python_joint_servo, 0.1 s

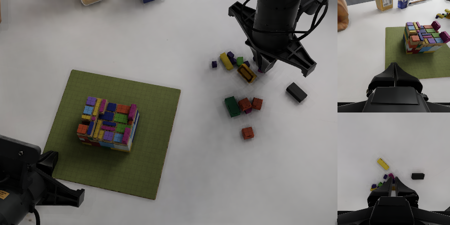R joints 25 116 -67 -2 51 74, 336 -246 23, -6 -3 -100, -90 -43 7, 6. L joints -32 103 -15 1 -43 2, 271 133 13, 62 -40 -68, -54 -84 0, 0. Camera 8 -3 688, 39 -9 -92, -27 -96 -2
right.servo_j([0.439, 2.027, -1.173, -0.034, 0.893, 1.292])
right.gripper.move(0.006)
left.servo_j([-0.559, 1.802, -0.261, 0.018, -0.749, 0.027])
left.gripper.move(0.000)

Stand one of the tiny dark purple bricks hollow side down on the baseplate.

right.servo_j([0.439, 2.025, -1.170, -0.035, 0.888, 1.292])
right.gripper.move(0.000)
left.servo_j([-0.561, 1.801, -0.264, 0.015, -0.713, 0.025])
